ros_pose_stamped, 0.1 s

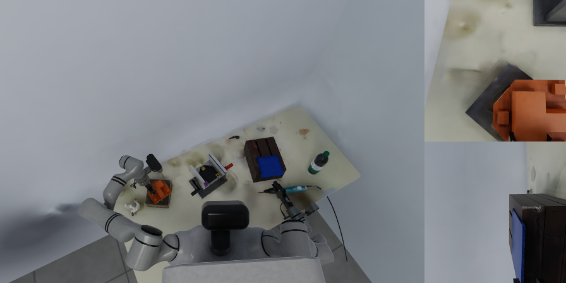R 338 -324 108, 92 40 1, 1 1 -100, 26. L 335 320 103, 5 -7 -100, -81 -59 0, 37. Camera -146 48 1287, 54 -4 -84, -4 -100 2
right_pose: {position: {x: 0.3375, y: -0.3237, z: 0.1076}, orientation: {x: -0.589, y: 0.386, z: -0.387, w: 0.596}}
right_gripper: {position: 0.0259}
left_pose: {position: {x: 0.3353, y: 0.3195, z: 0.1035}, orientation: {x: 0.889, y: -0.455, z: 0.040, w: 0.020}}
left_gripper: {position: 0.0369}

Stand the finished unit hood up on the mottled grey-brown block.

right_pose: {position: {x: 0.3374, y: -0.3239, z: 0.1075}, orientation: {x: -0.589, y: 0.385, z: -0.387, w: 0.596}}
right_gripper: {position: 0.0256}
left_pose: {position: {x: 0.3354, y: 0.3186, z: 0.1002}, orientation: {x: 0.889, y: -0.455, z: 0.041, w: 0.021}}
left_gripper: {position: 0.0000}
